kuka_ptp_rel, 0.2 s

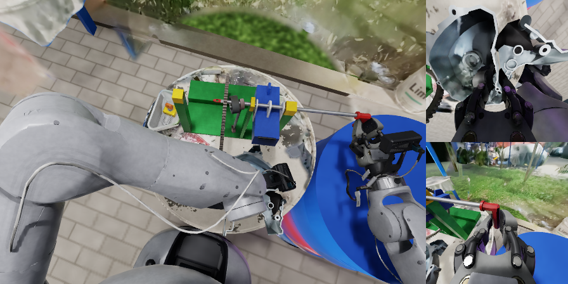R joints -28 -11 15 -103 -11 1 -16, 554 -304 226, 91 41 -6, 41 -91 -2, 15. L joints -37 -97 38 -100 -50 18 -29, 307 -96 91, 9 -22 -97, -84 -54 5, 7. Camera 233 -4 805, 27 8 -96, 28 -96 0

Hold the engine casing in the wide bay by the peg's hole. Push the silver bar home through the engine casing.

R: GRIP(0.0)
L: PTP_REL {A1 -0.53, A2 0.27, A3 -0.35, A4 -0.29, A5 -0.18, A6 0.03, A7 -0.36}
L: GRIP(0.0)
